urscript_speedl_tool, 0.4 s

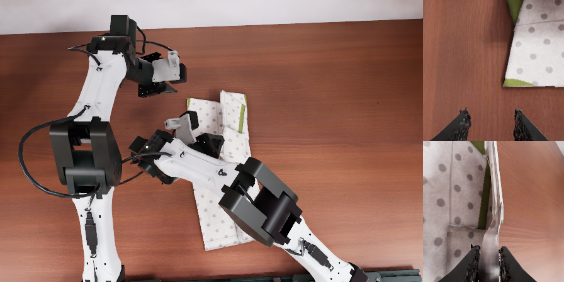R 4 824 332, 60 54 59, 65 -76 3, 12. L -115 806 486, 57 80 17, 1 21 -98, 31. Camera 895, -1 93 37, 100 1 0

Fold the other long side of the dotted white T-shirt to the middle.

speedl(in_tool([0.000, 0.000, 0.001, 0.00, 0.00, 0.00]), a=5) # right
rq_move(151) # right
speedl(in_tool([-0.011, -0.007, -0.009, -0.05, 0.03, 0.09]), a=5) # left
rq_move(168) # left
